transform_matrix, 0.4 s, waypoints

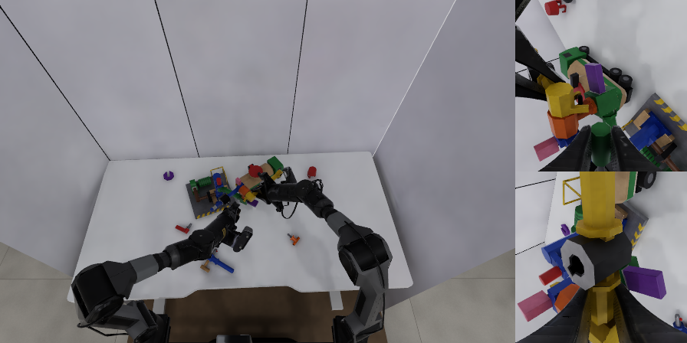R 402 -15 191, 36 69 -63, -52 -41 -75, 16. L 317 57 200, 73 -32 -60, -43 47 -77, 14. Camera -105 -28 1071, 56 1 -83, 2 -100 -1
right matrix: 0.776 -0.516 0.363 0.402 -0.597 -0.414 0.688 -0.015 -0.204 -0.750 -0.629 0.191; gripper: 0.016
left matrix: -0.528 -0.430 0.732 0.317 -0.824 0.470 -0.318 0.057 -0.207 -0.771 -0.602 0.200; gripper: 0.014

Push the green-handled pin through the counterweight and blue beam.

right matrix: 0.777 -0.516 0.361 0.402 -0.595 -0.415 0.688 -0.015 -0.205 -0.750 -0.629 0.191; gripper: 0.000
left matrix: -0.530 -0.425 0.734 0.325 -0.821 0.474 -0.318 0.064 -0.212 -0.771 -0.600 0.201; gripper: 0.011
